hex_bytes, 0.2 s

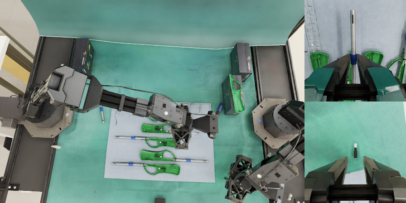R 283 857 3, 0 100 1, -37 1 -93, 24. L 113 839 174, 17 99 -1, -6 0 -100, 9. Camera 890, 0 94 33, 100 0 0

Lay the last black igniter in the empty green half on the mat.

80780B86A8027ED82B9F68AD7E187C8017F87FEFFF
